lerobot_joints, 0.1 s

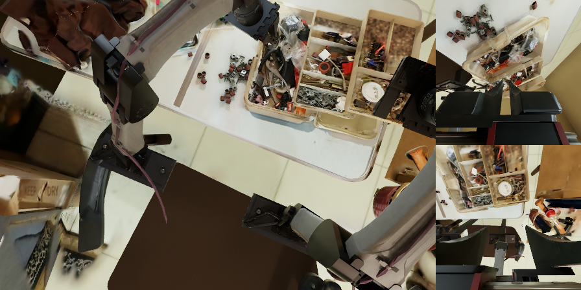R joints -12 85 111 -88 -5 -11, 268 -277 316, 48 -1 -88, 0 -100 1, 87. L joints -25 110 112 -74 4 -101, 377 9 208, 25 -19 -95, 93 -22 29, 14. Camera 9 -19 853, 14 6 -99, 39 -92 0
{"right_j1.pos": -11.6, "right_j2.pos": 84.7, "right_j3.pos": 111.1, "right_j4.pos": -88.3, "right_j5.pos": -5.0, "right_j6.pos": -10.7, "right_grip.pos": 100, "left_j1.pos": -24.5, "left_j2.pos": 110.4, "left_j3.pos": 112.0, "left_j4.pos": -73.9, "left_j5.pos": 3.8, "left_j6.pos": -100.7, "left_grip.pos": 16}

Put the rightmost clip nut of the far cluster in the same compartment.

{"right_j1.pos": -11.6, "right_j2.pos": 84.7, "right_j3.pos": 111.1, "right_j4.pos": -88.3, "right_j5.pos": -5.0, "right_j6.pos": -10.7, "right_grip.pos": 100, "left_j1.pos": -34.4, "left_j2.pos": 115.4, "left_j3.pos": 117.5, "left_j4.pos": -73.6, "left_j5.pos": 3.4, "left_j6.pos": -102.0, "left_grip.pos": 12}
